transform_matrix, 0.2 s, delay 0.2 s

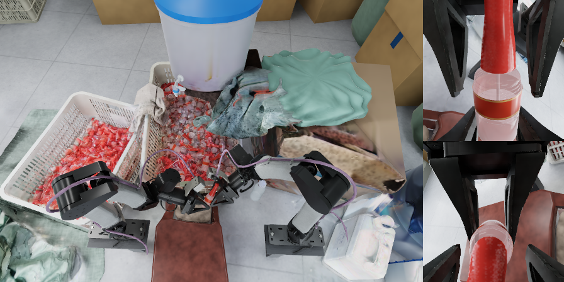R 106 -17 443, -50 74 -45, 76 14 -63, 53. L 89 9 429, -11 -90 -42, -78 -18 59, 29. Camera -164 -1 1324, 50 0 -86, 3 -100 2
right matrix: 0.405 0.763 -0.504 0.106 0.659 0.139 0.740 -0.017 0.634 -0.631 -0.446 0.443; gripper: 0.053
left matrix: 0.610 -0.784 -0.112 0.089 -0.398 -0.182 -0.899 0.009 0.685 0.593 -0.424 0.429; gripper: 0.029

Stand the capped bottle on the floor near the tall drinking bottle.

right matrix: 0.372 0.789 -0.490 0.111 0.624 0.179 0.761 -0.011 0.688 -0.588 -0.426 0.453; gripper: 0.054
left matrix: 0.610 -0.784 -0.112 0.089 -0.399 -0.182 -0.899 0.010 0.685 0.593 -0.424 0.429; gripper: 0.000
